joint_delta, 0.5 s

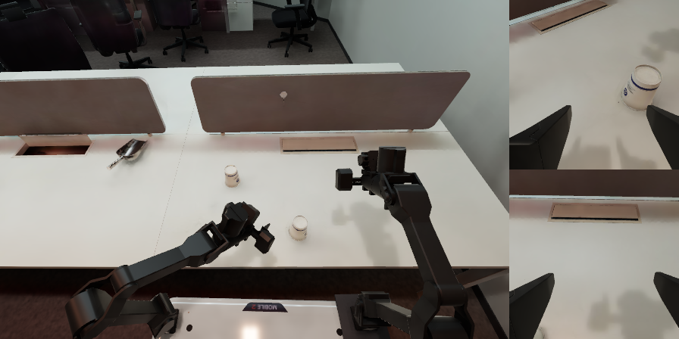R joints -1 71 74 -43 -1 -1, 358 -309 285, 77 0 -64, 1 -100 1, 86. L joints -51 77 46 -3 -7 -5, 265 7 170, 61 -58 -55, -68 -73 1, 64. Camera -97 8 890, 62 2 -78, -1 -100 -3

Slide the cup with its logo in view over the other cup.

L437690532680558549499
